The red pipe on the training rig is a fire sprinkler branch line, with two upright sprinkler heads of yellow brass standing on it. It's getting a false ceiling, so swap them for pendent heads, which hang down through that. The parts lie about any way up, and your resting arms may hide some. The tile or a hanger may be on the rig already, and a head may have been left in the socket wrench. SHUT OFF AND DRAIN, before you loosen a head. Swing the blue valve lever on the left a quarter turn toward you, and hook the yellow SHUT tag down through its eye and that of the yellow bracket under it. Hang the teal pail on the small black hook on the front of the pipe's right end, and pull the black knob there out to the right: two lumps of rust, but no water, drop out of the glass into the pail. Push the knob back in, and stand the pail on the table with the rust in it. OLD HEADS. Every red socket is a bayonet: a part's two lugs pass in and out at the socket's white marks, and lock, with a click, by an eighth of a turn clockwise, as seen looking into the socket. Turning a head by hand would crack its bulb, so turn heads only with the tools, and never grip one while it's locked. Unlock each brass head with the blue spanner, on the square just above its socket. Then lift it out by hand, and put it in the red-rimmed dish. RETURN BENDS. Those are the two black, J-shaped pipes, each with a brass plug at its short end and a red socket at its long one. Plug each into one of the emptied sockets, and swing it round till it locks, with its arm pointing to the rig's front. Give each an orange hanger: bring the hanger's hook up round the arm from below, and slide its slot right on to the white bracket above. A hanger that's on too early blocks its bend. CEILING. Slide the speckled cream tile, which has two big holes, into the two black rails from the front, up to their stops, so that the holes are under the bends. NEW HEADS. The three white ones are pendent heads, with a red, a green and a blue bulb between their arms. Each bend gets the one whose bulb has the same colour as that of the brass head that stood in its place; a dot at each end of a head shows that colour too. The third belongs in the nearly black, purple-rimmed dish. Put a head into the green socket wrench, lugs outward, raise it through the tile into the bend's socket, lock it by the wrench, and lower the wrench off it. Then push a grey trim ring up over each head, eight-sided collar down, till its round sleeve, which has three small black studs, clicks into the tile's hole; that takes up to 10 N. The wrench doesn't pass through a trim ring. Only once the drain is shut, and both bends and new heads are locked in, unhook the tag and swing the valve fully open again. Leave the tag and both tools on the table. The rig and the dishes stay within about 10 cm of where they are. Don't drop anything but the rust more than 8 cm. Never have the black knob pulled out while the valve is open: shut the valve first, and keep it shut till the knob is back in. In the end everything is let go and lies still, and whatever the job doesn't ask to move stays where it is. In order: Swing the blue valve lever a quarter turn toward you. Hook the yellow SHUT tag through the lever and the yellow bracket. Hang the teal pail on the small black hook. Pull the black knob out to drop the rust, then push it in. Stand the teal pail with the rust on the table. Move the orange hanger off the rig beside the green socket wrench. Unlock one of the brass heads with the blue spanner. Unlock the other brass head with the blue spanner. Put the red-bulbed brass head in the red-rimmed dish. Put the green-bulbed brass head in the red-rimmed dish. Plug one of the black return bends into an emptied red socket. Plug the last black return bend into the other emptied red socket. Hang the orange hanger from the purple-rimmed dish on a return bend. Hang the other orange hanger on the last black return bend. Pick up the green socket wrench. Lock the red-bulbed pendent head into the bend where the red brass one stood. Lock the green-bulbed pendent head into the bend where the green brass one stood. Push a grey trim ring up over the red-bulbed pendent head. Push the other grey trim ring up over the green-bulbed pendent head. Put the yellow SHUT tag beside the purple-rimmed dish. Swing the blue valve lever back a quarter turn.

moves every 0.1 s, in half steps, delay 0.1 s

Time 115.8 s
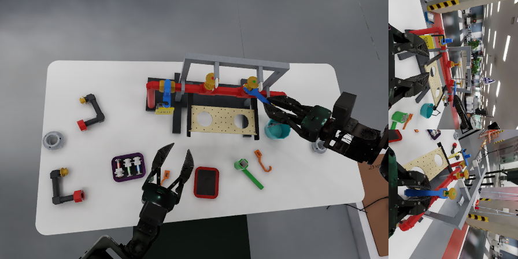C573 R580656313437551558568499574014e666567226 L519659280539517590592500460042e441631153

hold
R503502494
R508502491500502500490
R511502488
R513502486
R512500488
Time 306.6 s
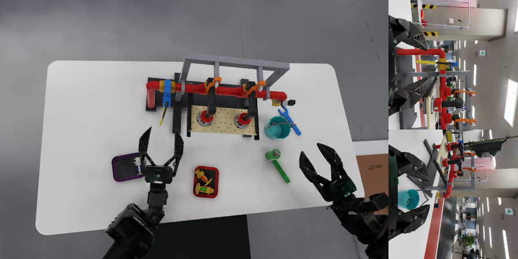C573 R618667283457510590590500544060e682605179 L507674299507481598600502493070e462651174

hold
hold
hold
hold
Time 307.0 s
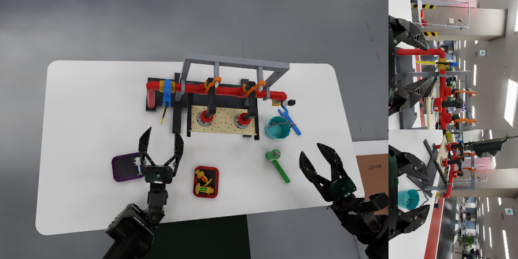C573 R618667283457510590590500544060e682605179 L507674299507481598600502493070e462651174

hold
hold
hold
hold
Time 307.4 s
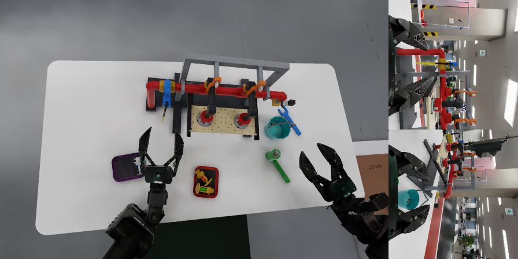C573 R618667283457510590590500544060e682605179 L507674299507481598600502493070e462651174

hold
hold
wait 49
L502508521
L505516540
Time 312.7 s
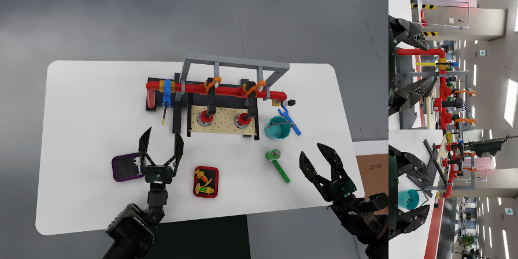C573 R618667283457510590590500544060e682605179 L507675300507481598600502493070e462651175

L501506547
L500500545
L500496533
L500494522
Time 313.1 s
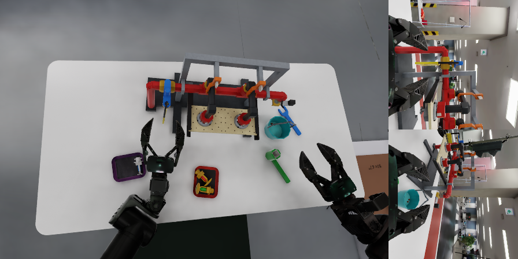C573 R618667283457510590590500544060e682605179 L508677308508481598600502493070e467653180

L499496516
L498496512
L497498506498500500462
L497498504498500500462
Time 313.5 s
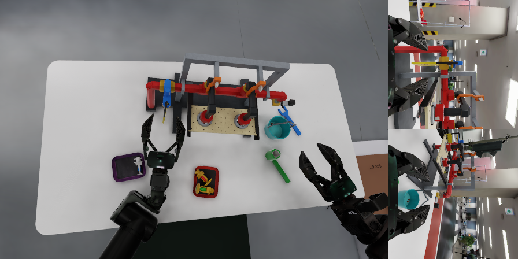C573 R618667283457510590590500544060e682605179 L508676310507481598600502493067e468653182

L500496502500500500471
L498498502500498500488
hold
hold
